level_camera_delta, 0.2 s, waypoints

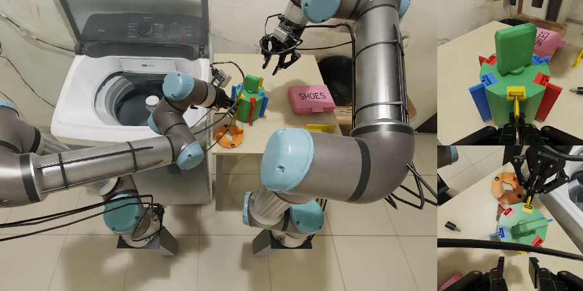R 192 518 638, -21 98 -4, -77 -14 62, 37. L 70 629 567, 57 70 42, 59 0 -81, 6. Camera 1611, 1 85 52, 100 -2 0

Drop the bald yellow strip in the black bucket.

R492501512482529497499 L500500500500500500494
